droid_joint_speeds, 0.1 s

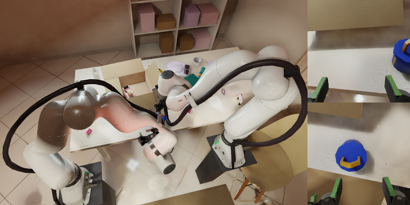R joints 15 -5 39 -146 3 143 37, 275 -122 149, 2 -1 -100, 26 -96 1, 63. L joints -49 36 -47 -126 81 88 -151, 173 17 96, 87 16 -47, 14 -99 -8, 86. Camera -306 84 1084, 57 -13 -81, -23 -97 0

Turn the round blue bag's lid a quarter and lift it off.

[0.07, 0.37, -0.04, 0.07, -0.44, 0.20, 0.37, 0.26, -0.40, 0.35, 0.27, 0.37, 0.34, -0.20, -0.10, 0.00]
